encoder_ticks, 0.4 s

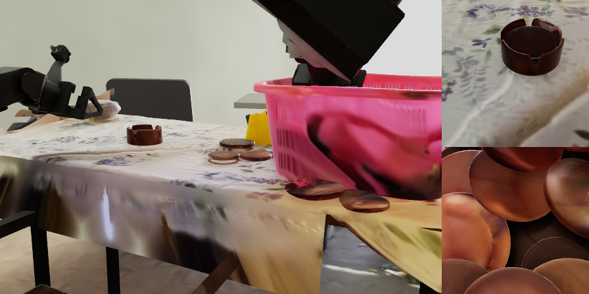R joints -47 32 53 -72 -54 -29 45, 624 -268 133, 68 0 -74, 0 -100 0, 86. L joints -5 -4 1 105 4 1 -33, 438 227 107, 92 1 -40, 1 -100 -1, 99. Camera -320 -555 250, 85 49 -21, 50 -87 0
1516,2408,2650,1232,1430,1721,2559,86,1993,1998,2058,3238,2092,2057,1673,99

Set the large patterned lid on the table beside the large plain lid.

1491,2425,2650,1168,1441,1679,2625,87,1993,1998,2058,3238,2092,2057,1673,99
